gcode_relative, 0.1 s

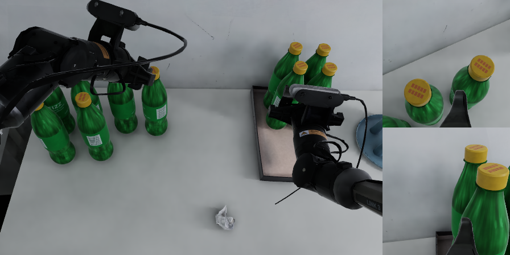R 439 -285 203, 97 -16 -20, -16 -99 1, 55. L 435 62 281, 61 -33 -72, -48 -88 0, 52. Camera 2 -8 721, 56 -6 -83, -4 -100 5

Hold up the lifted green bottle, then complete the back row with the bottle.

T1 G91 G1 X13.3 Y-2.1 Z-4.2 A0.0 B0.2 C0.0 S53.7
T2 G91 G1 X0.0 Y0.0 Z0.0 A0.0 B0.0 C0.0 S52.7
